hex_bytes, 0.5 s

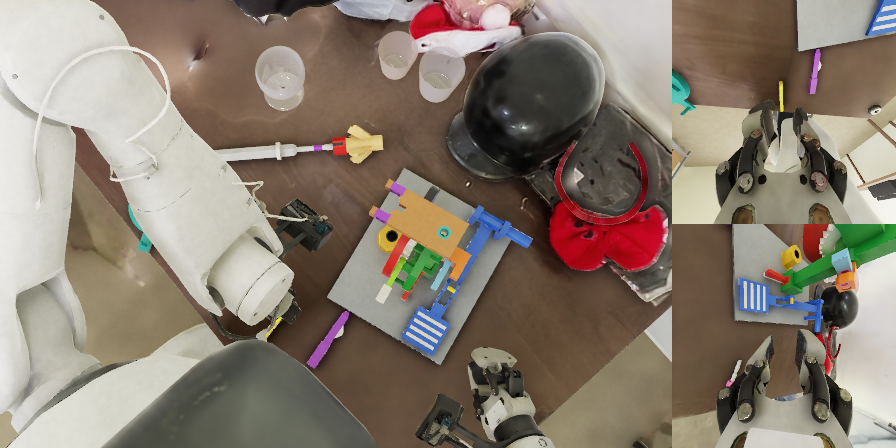R 205 1152 9, -26 56 78, 34 -70 62, 30. L -82 1122 91, 10 99 -4, 78 -10 -62, 23. Camera 1264, 0 98 17, 100 0 0

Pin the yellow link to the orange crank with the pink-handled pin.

74476478C9026F495EBF46997DCA4F8C97B4805CD2
